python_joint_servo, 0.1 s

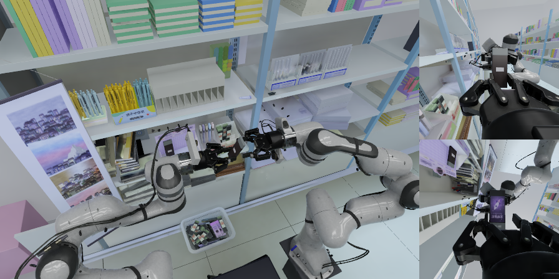R joints 71 -76 -31 -160 44 157 -82, 282 -82 286, 12 99 -5, -98 11 -14, 71. L joints -106 -65 49 -148 -52 166 -78, 298 -53 248, -11 -99 -1, -99 11 -12, 44. Camera -306 287 1011, 66 -27 -70, -38 -93 0
right.servo_j([1.236, -1.332, -0.532, -2.787, 0.762, 2.740, -1.435])
right.gripper.move(0.071)
left.servo_j([-1.857, -1.141, 0.853, -2.581, -0.915, 2.904, -1.364])
left.gripper.move(0.044)

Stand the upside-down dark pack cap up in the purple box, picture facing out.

right.servo_j([1.238, -1.325, -0.536, -2.781, 0.764, 2.739, -1.442])
right.gripper.move(0.072)
left.servo_j([-1.856, -1.137, 0.849, -2.582, -0.913, 2.907, -1.362])
left.gripper.move(0.003)
